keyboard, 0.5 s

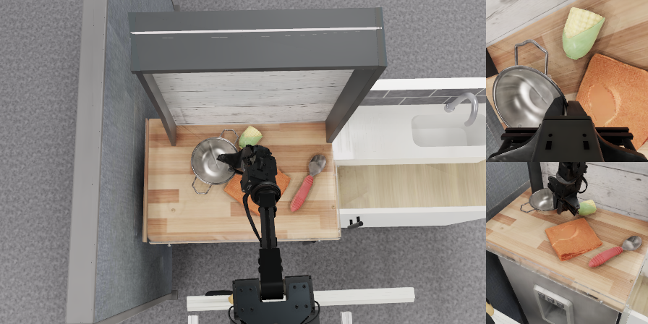R -14 938 189, -29 95 12, 89 32 -32, 5. Camera 996, 0 98 21, 100 0 0

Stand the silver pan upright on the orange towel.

> d61 f24 s49 k1 e9 x5
